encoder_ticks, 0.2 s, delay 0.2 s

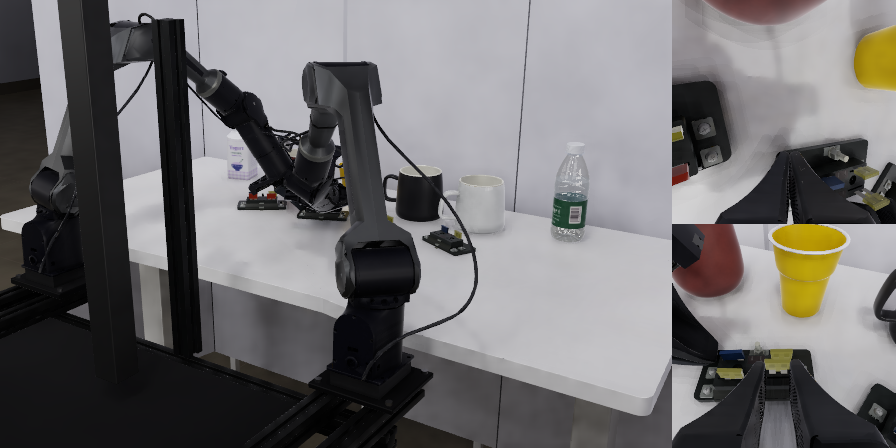R joints 48 125 -68 46 -35 -32, 420 51 40, 83 35 -44, 39 -92 0, 16. L joints -15 115 -72 -34 29 -18, 433 129 19, 34 -37 -86, 39 -78 49, 0. Camera -826 -796 500, 79 53 -32, 56 -83 0
2591,3468,1273,2573,1649,1688,16,1872,3355,1225,1664,2378,1841,0

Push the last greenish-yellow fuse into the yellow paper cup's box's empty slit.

2589,3483,1275,2559,1642,1705,0,1872,3375,1239,1664,2378,1843,0
